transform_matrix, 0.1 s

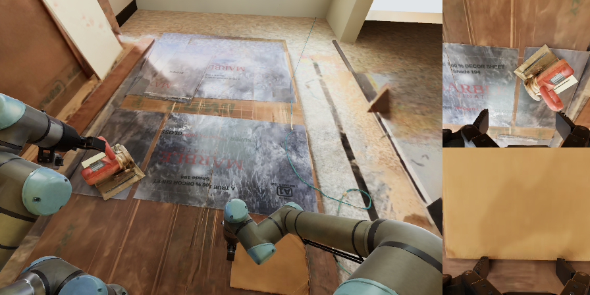R 257 -16 1, 0 -1 -100, -100 5 0, 88. L 369 461 422, 48 -1 -87, -2 100 -2, 88. Camera -79 13 974, 67 5 -75, 9 -100 2
right matrix: -0.048 -0.999 -0.002 0.257 -0.999 0.048 -0.006 -0.016 0.006 0.002 -1.000 0.001; gripper: 0.088
left matrix: -0.875 -0.017 0.484 0.369 -0.023 1.000 -0.007 0.461 -0.484 -0.017 -0.875 0.422; gripper: 0.088

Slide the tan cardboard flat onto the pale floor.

right matrix: -0.032 -0.999 -0.002 0.256 -0.999 0.032 0.000 -0.075 0.000 0.002 -1.000 0.002
